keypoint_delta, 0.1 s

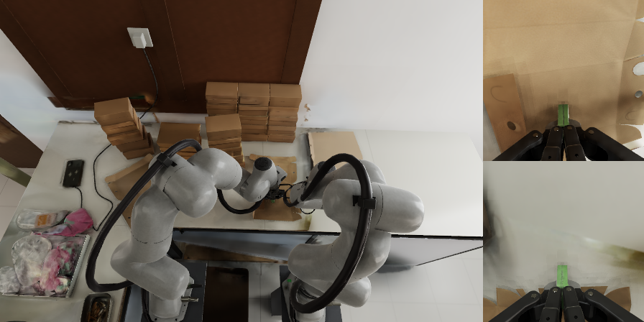R 338 1214 487, 0 100 0, -7 0 -100, 0. L 179 1213 495, 23 97 -3, 97 -23 -6, 0. Camera 1235, 2 86 51, 100 -2 0

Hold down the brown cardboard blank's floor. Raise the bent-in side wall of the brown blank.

R499511503501500494502499503 L503512502509498503501501504
